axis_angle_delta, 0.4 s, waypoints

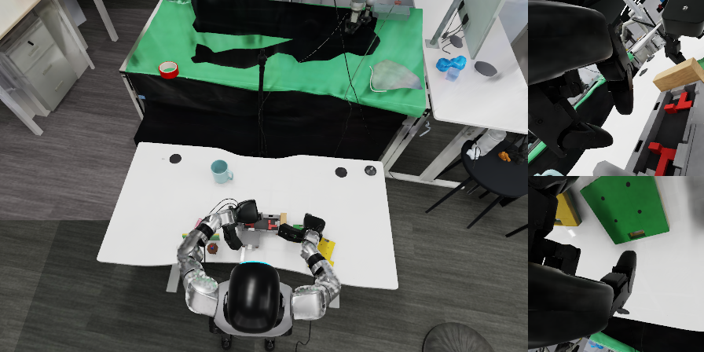R 332 -181 26, -1 12 -99, 100 -3 -2, 90, tips -15 31 131, -16 135 130, -48 45 63. L 362 47 110, 54 0 -84, 0 100 0, 27, tips 5 -72 131, 6 -103 130, -40 -46 63. Camera -133 -16 1255, 51 1 -86, 5 -100 2

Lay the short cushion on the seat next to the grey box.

right position: 0.0 -0.1 -1.7; rotation: -0.80 -0.13 -0.59 0.2; gripper: 9.5; thumb: 0.0 0.0 0.0; index: 0.0 -0.1 0.0
left position: 0.0 0.0 0.0; rotation: -0.26 -0.45 -0.85 0.1; gripper: 2.4; thumb: 0.0 0.1 0.0; index: 0.0 0.0 0.0
